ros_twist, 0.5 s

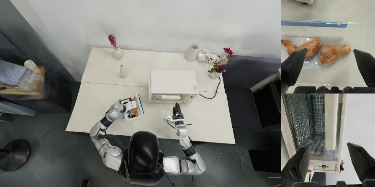R 335 -192 152, 98 17 -10, 10 1 99, 55. L 311 75 59, 22 -61 -76, -94 -35 2, 76. Camera 25 21 980, 42 2 -91, 9 -100 2

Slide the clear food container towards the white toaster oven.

right_twist: {linear: {x: 0.000, y: 0.000, z: 0.000}, angular: {x: 0.00, y: 0.00, z: 0.00}}
right_gripper: {position: 0.054}
left_twist: {linear: {x: -0.138, y: -0.045, z: 0.002}, angular: {x: 0.00, y: -0.01, z: -0.20}}
left_gripper: {position: 0.075}
